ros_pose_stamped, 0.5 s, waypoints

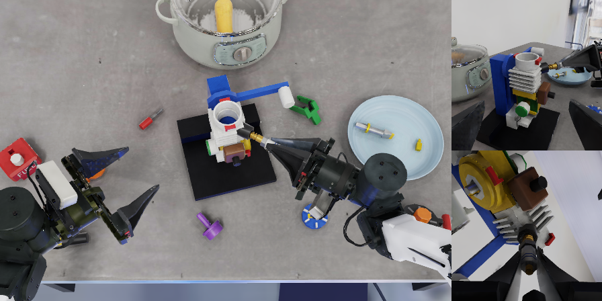R 325 -84 177, 52 85 -3, -73 47 50, 13. L 265 138 221, 60 -79 -12, -79 -61 2, 79. Camera 2 6 878, 41 -1 -91, -2 -100 0
right_pose: {position: {x: 0.3252, y: -0.0839, z: 0.1767}, orientation: {x: -0.177, y: 0.697, z: 0.485, w: 0.498}}
right_gripper: {position: 0.0127}
left_pose: {position: {x: 0.2651, y: 0.1378, z: 0.2208}, orientation: {x: 0.675, y: -0.324, z: 0.592, w: 0.299}}
left_gripper: {position: 0.0793}

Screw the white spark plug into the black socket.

right_pose: {position: {x: 0.3300, y: -0.0782, z: 0.1771}, orientation: {x: -0.177, y: 0.697, z: 0.486, w: 0.497}}
right_gripper: {position: 0.0000}
left_pose: {position: {x: 0.2647, y: 0.1379, z: 0.2206}, orientation: {x: 0.675, y: -0.326, z: 0.590, w: 0.300}}
left_gripper: {position: 0.0801}
